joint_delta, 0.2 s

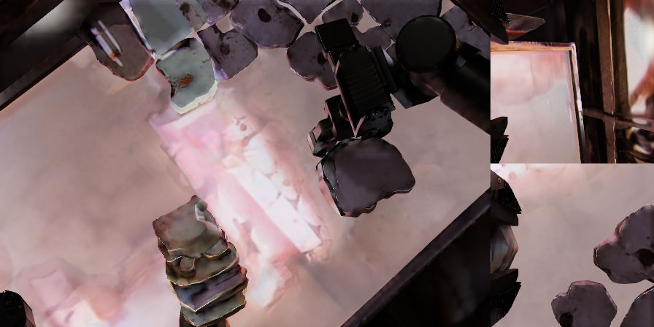R joints -14 -45 19 -79 -117 58 -68, 346 -367 15, -1 -3 -100, -41 -91 3, 54. L joints 9 12 1 -125 11 54 -5, 487 228 149, 81 -13 -57, -16 -99 1, 82. Camera 157 14 1157, 23 -20 -95, -65 -76 0

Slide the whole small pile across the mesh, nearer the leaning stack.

R529503490467489482486499
